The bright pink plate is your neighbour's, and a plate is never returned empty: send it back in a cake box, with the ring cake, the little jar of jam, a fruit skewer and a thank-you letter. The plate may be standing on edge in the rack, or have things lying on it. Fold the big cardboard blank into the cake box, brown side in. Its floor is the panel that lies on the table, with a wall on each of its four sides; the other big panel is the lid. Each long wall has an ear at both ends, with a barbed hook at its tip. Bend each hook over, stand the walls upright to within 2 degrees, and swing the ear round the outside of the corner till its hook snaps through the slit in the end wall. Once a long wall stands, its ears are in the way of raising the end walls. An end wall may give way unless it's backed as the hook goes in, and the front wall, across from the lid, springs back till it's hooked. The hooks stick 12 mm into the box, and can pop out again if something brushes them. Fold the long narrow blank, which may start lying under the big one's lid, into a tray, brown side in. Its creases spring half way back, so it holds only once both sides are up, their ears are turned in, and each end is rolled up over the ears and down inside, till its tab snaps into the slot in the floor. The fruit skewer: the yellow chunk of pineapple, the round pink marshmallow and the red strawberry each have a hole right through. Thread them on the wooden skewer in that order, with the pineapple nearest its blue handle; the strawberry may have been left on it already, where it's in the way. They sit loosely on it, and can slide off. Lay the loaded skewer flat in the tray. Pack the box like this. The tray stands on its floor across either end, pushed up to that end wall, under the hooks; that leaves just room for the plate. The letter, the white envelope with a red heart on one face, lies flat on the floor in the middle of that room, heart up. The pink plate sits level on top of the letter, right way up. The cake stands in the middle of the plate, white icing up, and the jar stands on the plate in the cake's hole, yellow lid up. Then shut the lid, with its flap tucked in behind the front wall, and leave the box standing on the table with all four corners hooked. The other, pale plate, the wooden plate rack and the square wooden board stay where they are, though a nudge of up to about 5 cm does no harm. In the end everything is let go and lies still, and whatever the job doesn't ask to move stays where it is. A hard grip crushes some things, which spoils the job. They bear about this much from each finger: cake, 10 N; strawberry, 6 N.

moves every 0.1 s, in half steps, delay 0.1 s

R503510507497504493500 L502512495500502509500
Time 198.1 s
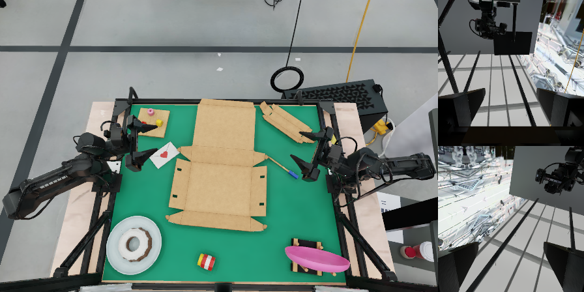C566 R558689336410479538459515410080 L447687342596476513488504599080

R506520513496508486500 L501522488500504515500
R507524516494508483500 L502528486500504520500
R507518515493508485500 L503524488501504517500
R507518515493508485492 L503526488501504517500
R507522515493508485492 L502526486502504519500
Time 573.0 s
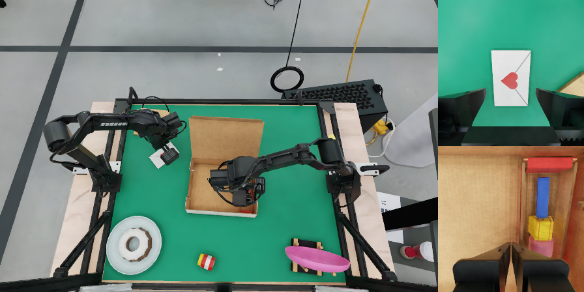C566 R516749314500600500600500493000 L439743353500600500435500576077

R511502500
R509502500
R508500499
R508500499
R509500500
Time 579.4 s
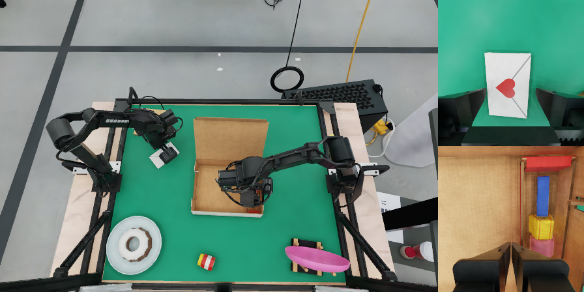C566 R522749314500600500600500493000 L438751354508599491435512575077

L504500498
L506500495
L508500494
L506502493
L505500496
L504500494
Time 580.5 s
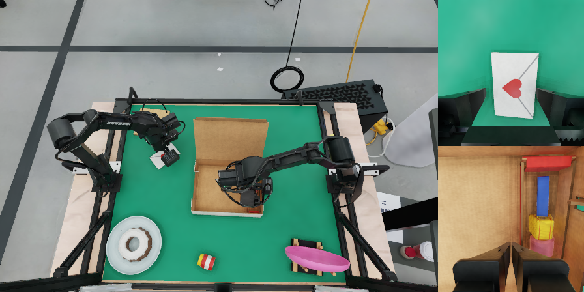C566 R522749314500600500600500493000 L440751351507599491436511576078

L500508500518500516500
L500506500511500510500
L501502502503500503486
L501500502500500500486
L502500499500500500491
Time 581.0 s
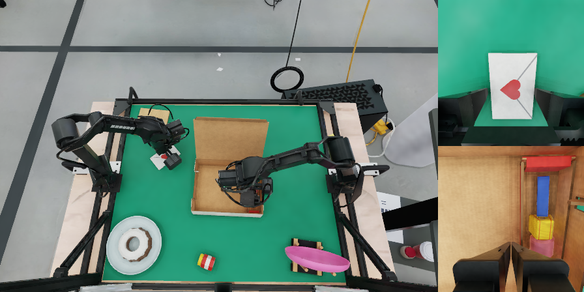C566 R522749314500600500600500493000 L440752351500600500435500576068

hold
hold
hold
L501500502500500500506
hold
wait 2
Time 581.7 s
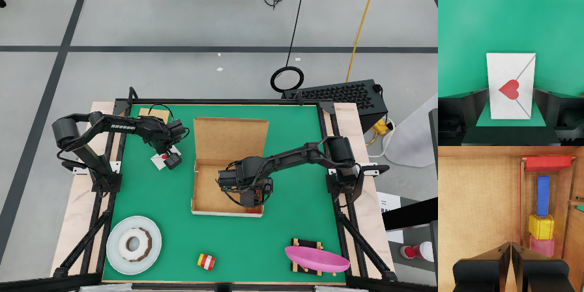C566 R522749314500600500600500493000 L440752351500600500435500576068

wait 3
R498498501 L499488498
R496498502 L500476500500502500500
R494498501 L502470499
R494498501 L502470499
R494496501 L502468499502504499500
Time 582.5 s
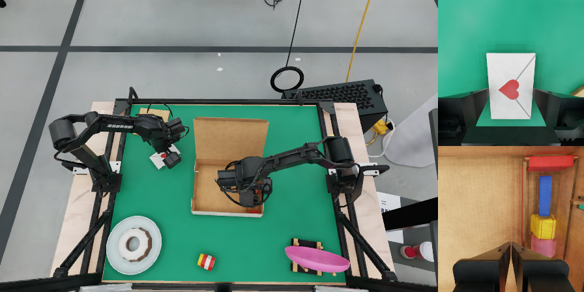C566 R521748314500600500600500493000 L440747351500600500436500577068

R496498500 L502468499
R494498501 L502470499
R494498501 L502472499500502500500
R497492499 L504472498500504500500
R500490500 L505470498499506498500
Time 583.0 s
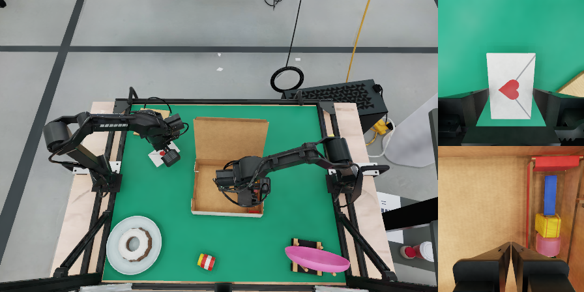C566 R520748314500600500600500493000 L441740351500600500438500578068

R500488500 L505470498
R498486501 L505470498500506500500
R498486501 L505470496
R498488501 L505470496500506500500
R499486498 L505470498
